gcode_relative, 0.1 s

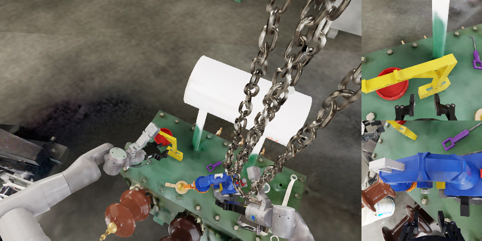R 427 -42 125, 12 67 -73, 47 -69 -55, 34. L 536 270 101, 70 -33 -63, -38 -92 6, 35. Camera 149 0 1107, 47 22 -86, 43 -90 0

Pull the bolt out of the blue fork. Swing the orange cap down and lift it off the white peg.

T1 G91 G1 X2.0 Y4.5 Z-1.2 A-0.1 B2.1 C0.8 S33.7
T2 G91 G1 X-8.8 Y-9.5 Z4.8 A-0.5 B-0.9 C-1.8 S35.8
